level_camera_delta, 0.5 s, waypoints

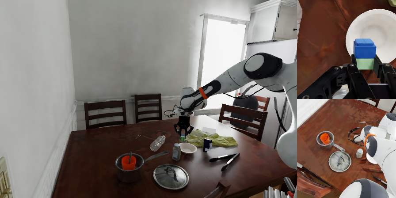R 255 486 971, -1 100 0, 98 1 -17, 31. Camera 601, 1 22 98, 100 -3 0

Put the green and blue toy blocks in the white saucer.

R541552500500516500469
